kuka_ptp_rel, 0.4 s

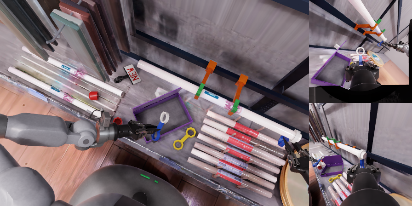R joints -70 30 47 94 40 -21 -50, 526 -374 366, 70 58 -42, 65 -76 1, 19. L joints 16 -17 66 -118 -91 -13 4, 377 68 240, 54 -74 -40, -47 -66 59, 15. Camera 181 -19 1291, 26 13 -96, 45 -89 0

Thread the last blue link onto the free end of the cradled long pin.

R: PTP_REL {A1 -0.67, A2 -1.17, A3 -0.47, A4 0.00, A5 1.48, A6 0.75, A7 0.93}
R: GRIP(0.0)
L: PTP_REL {A1 3.63, A2 0.68, A3 -4.80, A4 3.87, A5 9.12, A6 -3.94, A7 11.28}
L: GRIP(0.0)
